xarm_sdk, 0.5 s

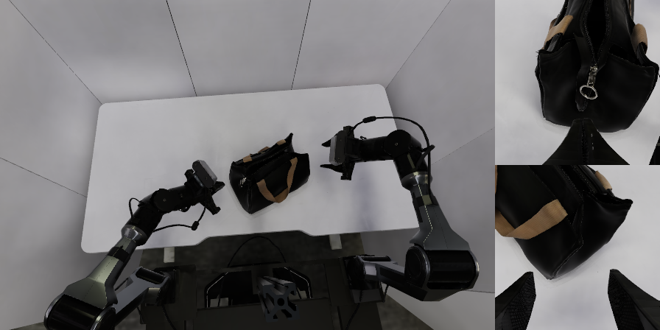R 310 -206 242, 27 54 -80, 96 -18 20, 57. L 253 106 200, 37 -60 -70, -84 -54 1, 0. Camera 10 29 991, 36 -1 -93, -6 -100 -1
right.set_servo_cartesian([309.6, -206.4, 242.4, 165.7, -34.8, 87.9])
right.set_gripper_position(478)
left.set_servo_cartesian([252.9, 106.4, 199.6, 179.0, -45.2, -56.9])
left.set_gripper_position(0)

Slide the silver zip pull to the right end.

right.set_servo_cartesian([325.9, -164.3, 199.4, 165.3, -35.3, 87.9])
right.set_gripper_position(460)
left.set_servo_cartesian([253.8, 93.1, 150.6, 179.0, -45.5, -59.5])
